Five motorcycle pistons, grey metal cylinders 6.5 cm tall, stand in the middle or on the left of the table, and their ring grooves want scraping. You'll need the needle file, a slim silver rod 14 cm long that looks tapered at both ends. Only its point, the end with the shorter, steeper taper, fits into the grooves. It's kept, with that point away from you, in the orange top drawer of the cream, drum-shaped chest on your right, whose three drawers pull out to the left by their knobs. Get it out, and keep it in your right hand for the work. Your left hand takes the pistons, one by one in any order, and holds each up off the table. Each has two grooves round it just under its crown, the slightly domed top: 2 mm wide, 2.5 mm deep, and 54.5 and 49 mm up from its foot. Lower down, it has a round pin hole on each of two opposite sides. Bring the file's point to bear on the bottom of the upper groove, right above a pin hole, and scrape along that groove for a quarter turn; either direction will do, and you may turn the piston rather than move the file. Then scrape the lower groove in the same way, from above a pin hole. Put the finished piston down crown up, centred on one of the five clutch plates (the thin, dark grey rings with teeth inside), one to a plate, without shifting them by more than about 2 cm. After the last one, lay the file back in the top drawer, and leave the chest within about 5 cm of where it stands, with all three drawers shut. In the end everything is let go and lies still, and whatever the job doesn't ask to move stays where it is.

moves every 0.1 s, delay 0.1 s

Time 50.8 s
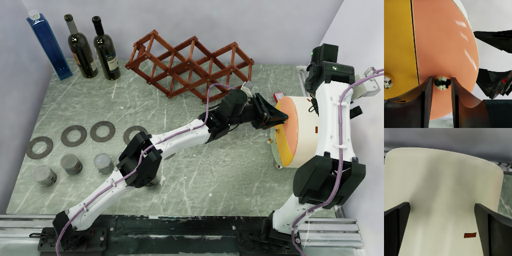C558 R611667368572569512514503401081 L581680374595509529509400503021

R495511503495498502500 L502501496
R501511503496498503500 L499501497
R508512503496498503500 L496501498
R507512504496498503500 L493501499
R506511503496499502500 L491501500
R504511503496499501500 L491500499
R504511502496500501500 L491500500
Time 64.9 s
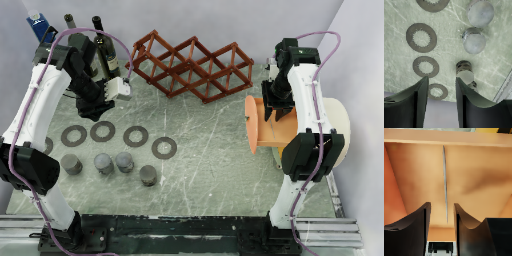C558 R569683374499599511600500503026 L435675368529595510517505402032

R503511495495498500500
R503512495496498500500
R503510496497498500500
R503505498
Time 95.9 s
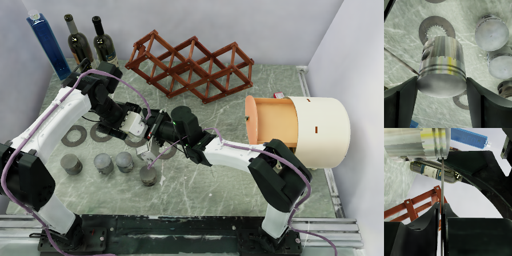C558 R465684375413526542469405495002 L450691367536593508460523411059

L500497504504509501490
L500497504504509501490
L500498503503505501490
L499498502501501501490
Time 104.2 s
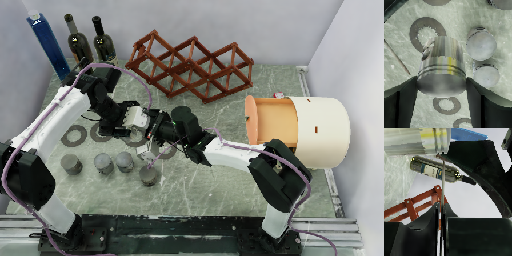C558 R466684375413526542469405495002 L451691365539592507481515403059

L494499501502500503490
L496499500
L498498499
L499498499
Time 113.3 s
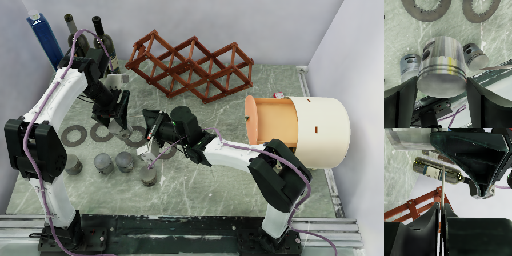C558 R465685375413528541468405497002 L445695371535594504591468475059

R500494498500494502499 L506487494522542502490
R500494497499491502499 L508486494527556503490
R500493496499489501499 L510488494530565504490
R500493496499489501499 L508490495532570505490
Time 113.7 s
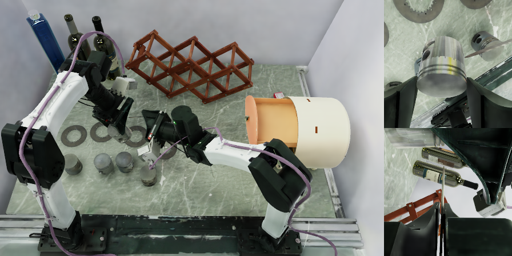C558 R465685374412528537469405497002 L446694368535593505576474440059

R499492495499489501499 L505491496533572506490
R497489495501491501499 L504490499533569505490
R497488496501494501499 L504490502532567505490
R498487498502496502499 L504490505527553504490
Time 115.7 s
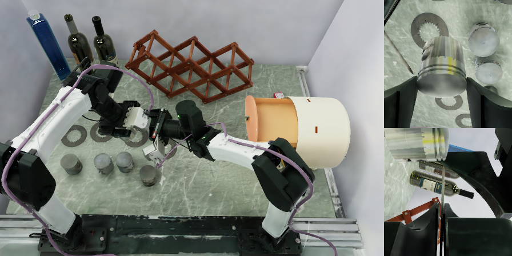C558 R465683373408527528470405494002 L450691366536593508480516403059

hold
hold
hold
hold
hold
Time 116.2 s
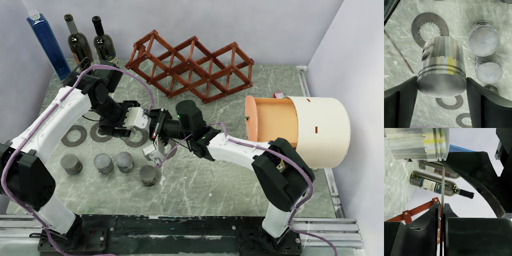C558 R465683373408527528470405494002 L450691366536593509480517404059

hold
L500502499
L500502499
L500501501501505500490
L501501502503511501490
L501501504505516502490
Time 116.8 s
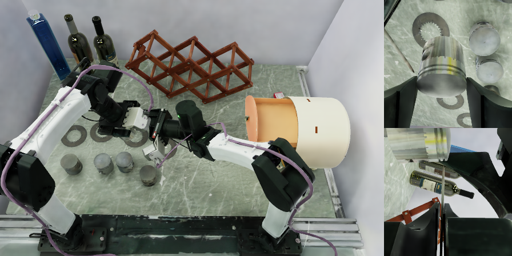C558 R465683373408527528470405494002 L450690366536593509478518404059

L502500505507519502490
L502500504506518502490
L502500504506517502490
L501500503504513501490
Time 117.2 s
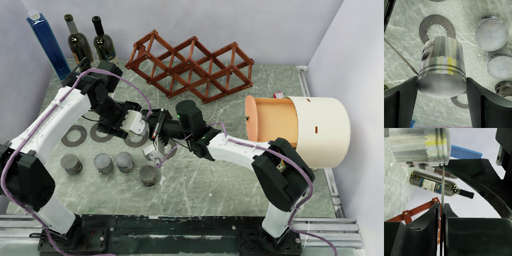C558 R465683373408527528470405494002 L450690367536593509463523410059

L501500502503510501490
L501499501502509500490
L501499501502508500490
L501499501502508500490
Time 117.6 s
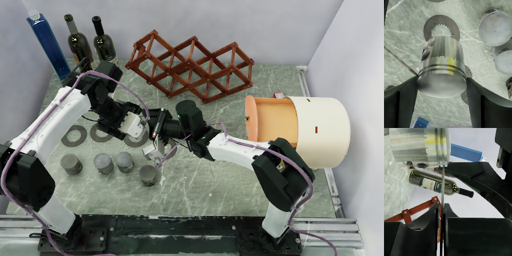C558 R466683373408527529470405494002 L451690368535593509453526415059

L501499501502507500490
L501500500500503500490
L500500499499499499490
hold
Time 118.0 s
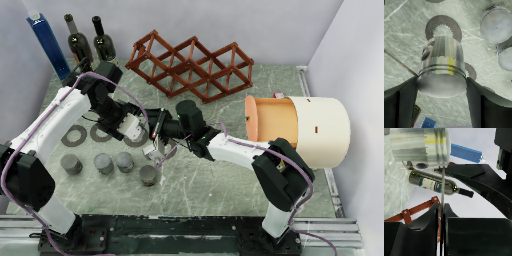C558 R466683373408527529470405494002 L451690368535593509449527418059

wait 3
L501501500498496499490
L502501501497494499490
L502501501495488498490
L502501502493483497490
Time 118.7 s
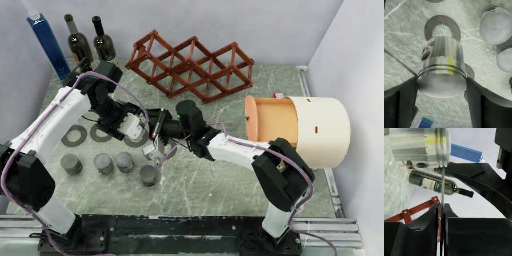C558 R466683373408527529470405494002 L451690368535593509452526416059

L502499504490474496490
L502498506487468496490
R500502499 L502500507485463496490
R500502499 L502504508483461495490
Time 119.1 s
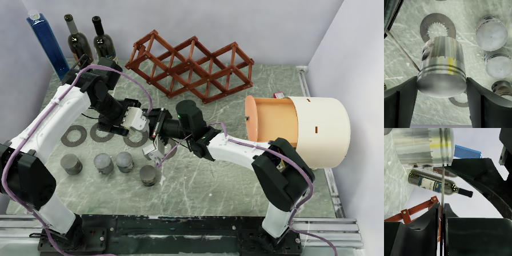C558 R465682373408526529471405493002 L451688368536593510473520406059

R500503499 L502507506482459495490
R501503499 L503508506482458495490
R500502499 L502508507482457495490
L501507507482456495490
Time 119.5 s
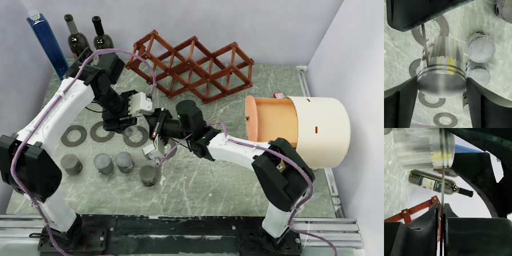C558 R466683374408527529470405494002 L451688369535593510510506401059

L500505507481455495490
L499503506481455494490
L500503505481455494490
L500504505481455494490
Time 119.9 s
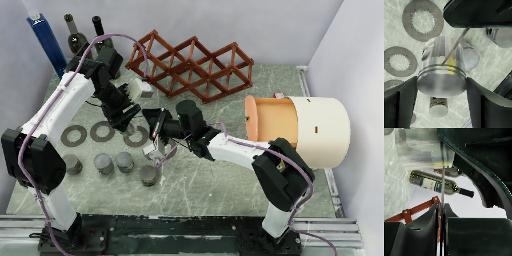C558 R466683373408527529470405494002 L450688370535593510549491413059

L501506504480454494490
L502508504480453494490
L502508504481458494490
L502507504483462494490
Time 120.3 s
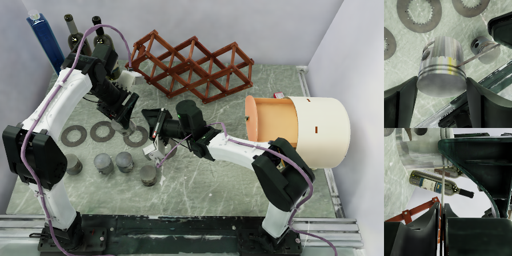C558 R466683373408527528470405494002 L450688371535593511579477444059

L503506504487472495490
L502505504490479496490
L503505504493487497490
L503505504495492498490
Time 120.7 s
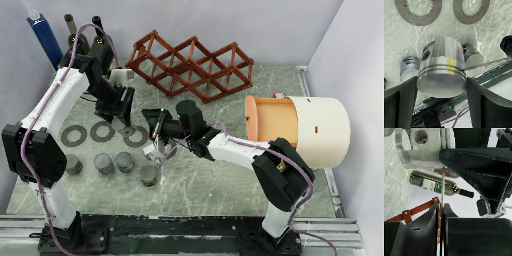C558 R466683373408527528470405494002 L449689371534593511590470469059

L502505504496495498490
L502506504496497498490
L502506504497498498490
L502506505497498498490
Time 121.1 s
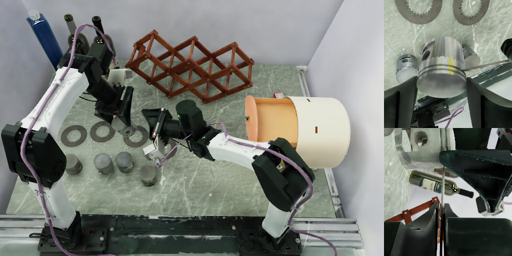C558 R466683373408527528470405494002 L449689371534593510591469474059

L502505504497499498490
L502503503
R500497501 L502501501
R499496500
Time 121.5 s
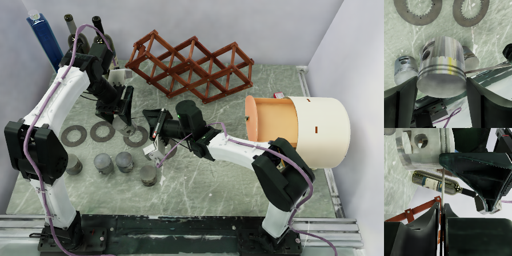C558 R466684374409529529469405495002 L450690372535593509591467476059

R499496500
R499496499
R499496499
R499496499 L497502498
R499497499 L493503497
R499497499 L489505496
R499497499 L486507495
R499498499 L486508490503507503490
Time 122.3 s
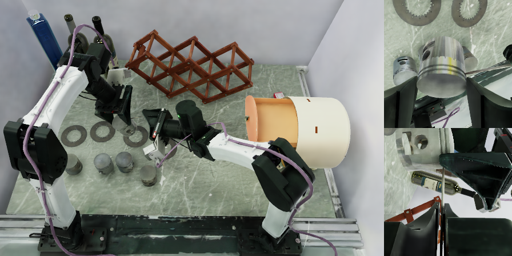C558 R466684373408528529469405495002 L449690373538592508591465478059

R500498500 L488507485506513504490
R501501500499499499499 L493502484513529506490
R502502500498498499499 L496495487520542506490
R501503499498497498499 L498491489527556507490
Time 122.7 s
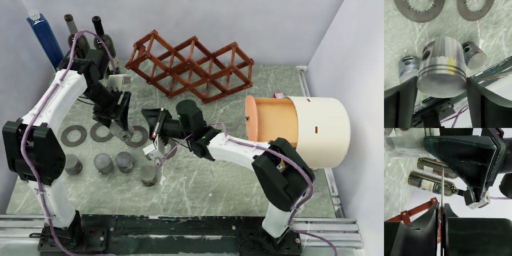C558 R465682373407526527471404493002 L447694370538592506588466466059

R502503499498496498499 L500493488530565508490
R503503500498497498499 L498495486531570510490
R504503502498497498499 L497496488532573511490
R503502503499498497499 L495497491532571511490
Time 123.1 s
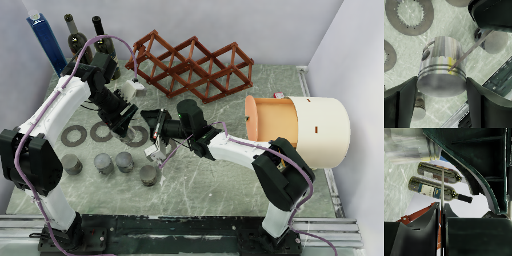C558 R465683371406526523472404494002 L450692366539592506554482418059

R503502503 L494497494531568510490
R502502503 L492497497526554509490
R503503503 L492497500522542508490
R503502503 L495497503516527507490
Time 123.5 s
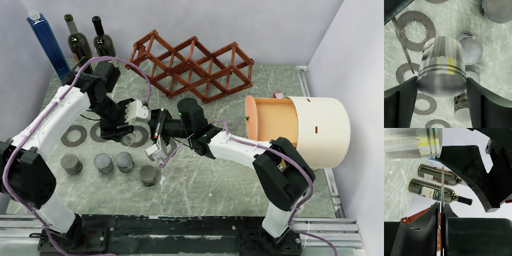C558 R465683371406527521471404494002 L450692363540592505499506400059

R502501503 L497497504511517506490
L498497504508509506490
L497497503506506506490
L496497504506504505490
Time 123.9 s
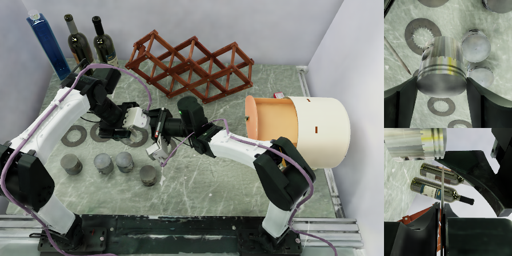C558 R466683372407529521469405494002 L451691363540592505483513402059

L495497504505503505490
L494497504505502505490
L494497504505502505490
L494497504505502505490
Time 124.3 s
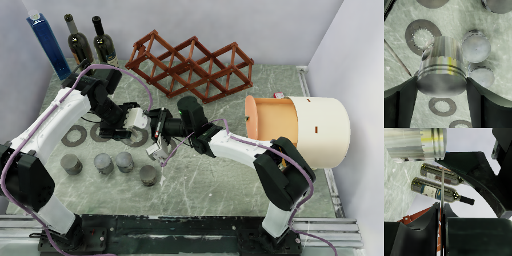C558 R466683372407529521469405494002 L451691363540592505482513402059

L495497504505502504490
L496497503504501503490
L497496502503501502490
L498496501
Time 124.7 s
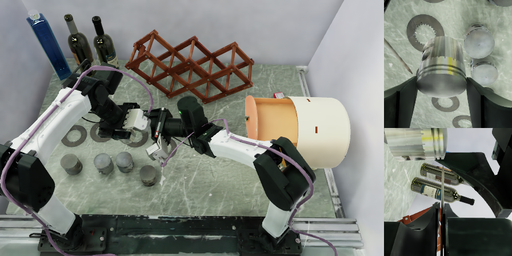C558 R466683372407529521469405494002 L450692364536593507480515403059

L500496500
L500496499
L501497499
L501498499
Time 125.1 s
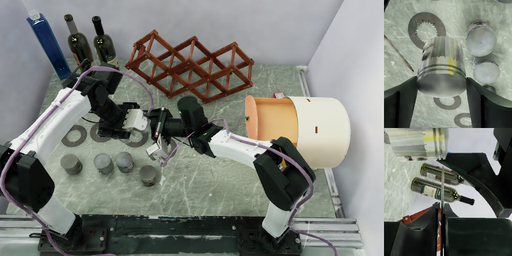C558 R466683372407529521469405494002 L450691365535593508479516404059

hold
hold
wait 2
L501501501502506500490
L501500503504512501490
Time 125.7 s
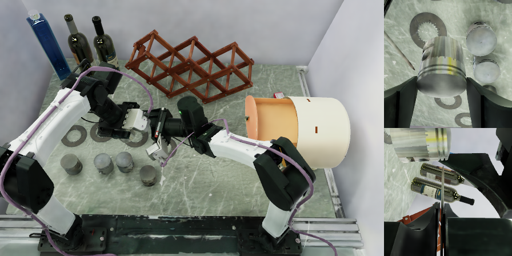C558 R466683372407529521469405494002 L450690365536593509479517404059

L502500505507518502490
L503500506508522502490
L503499506508521502490
L503500505507520502490
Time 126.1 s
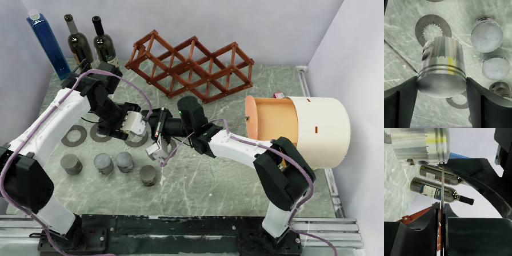C558 R466683372407529521470405494002 L450690366536593509465522409059

L503501504505515501490
L502502503504512501490
L503502502503510501490
L503503502503509501490
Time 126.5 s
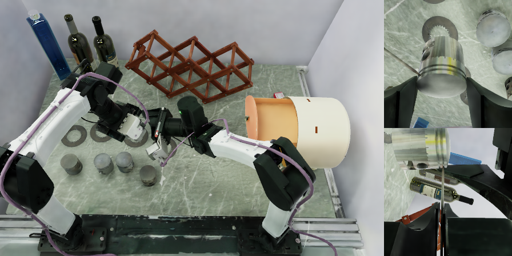C558 R466683372406528521470405494002 L451690367535593509453526416059

L503503502503509501490
L502502502503509501490
L502502501501505500490
L501503500500500499490
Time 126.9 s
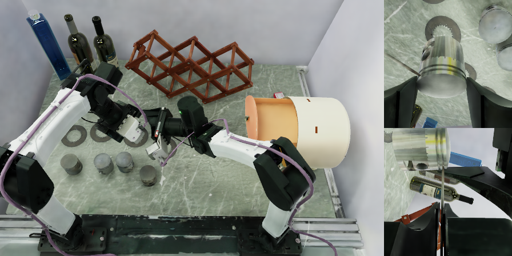C558 R466683372407528522470405494002 L451690367535593509447527420059

R500502499 L501503499
R500502499 L501503499
R500502499 L501503499
R500501499 L501503499
R500502499 L501503499
L501503499
L501503499
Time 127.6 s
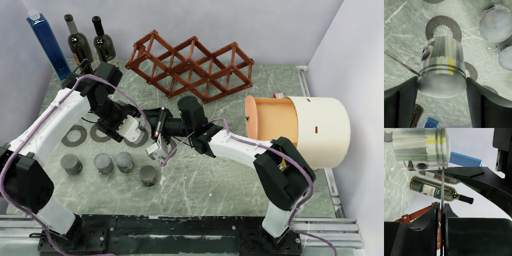C558 R466683373407528522470405494002 L451690368535593509446528420059

L501503499
L501502499
L501502499
L501502499
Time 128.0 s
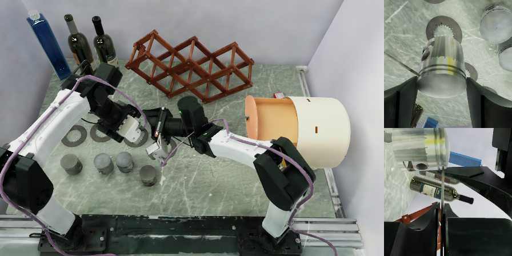C558 R466683372407529522469405494002 L451690368535593510447528420059

L501502499
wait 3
L501499499498498499490
L500498499497496499490
L501497500494489498490
L501497501492482498490
L501498502488472497490
L501501505485465497490
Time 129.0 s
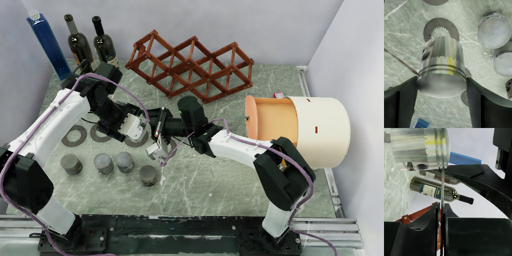C558 R466683372407528521470405494002 L451690367537593509456526414059

L501502506483460497490
R500502499 L501502506482457497490
R500501498 L499500505482456497490
R499501498 L498498505482455497490
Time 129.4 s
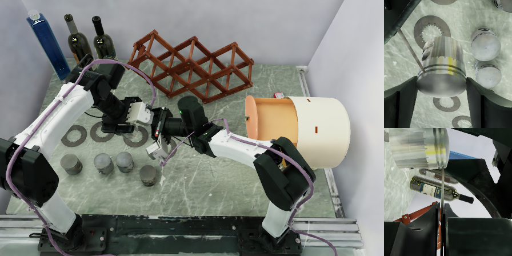C558 R466683373407528522470405494002 L452690368537593508490513401059

L497498505482455497490
L497499506482454497490
L497501507483454497490
L498503506482454496490
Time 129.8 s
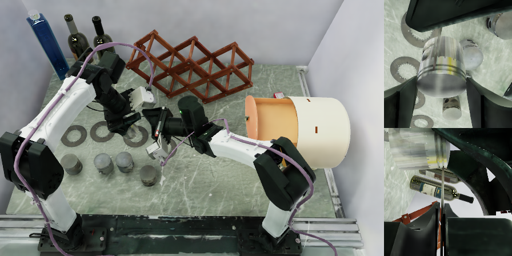C558 R466683373407528522470405494002 L452689368537593508531496405059

L498503505482454496490
L498502505482453496490
L497501506481453497490
L496499506481454497490
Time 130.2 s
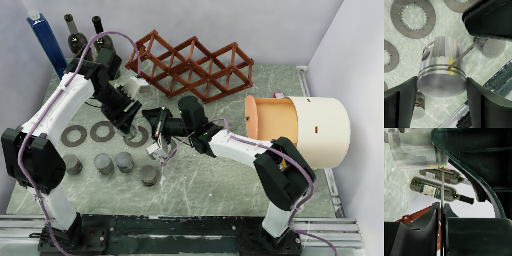C558 R466683372407528521470405494002 L452690369537592509566480428059

L496499505483458497490
L497499504485463497490
L498500502488472498490
L499502502490479499490
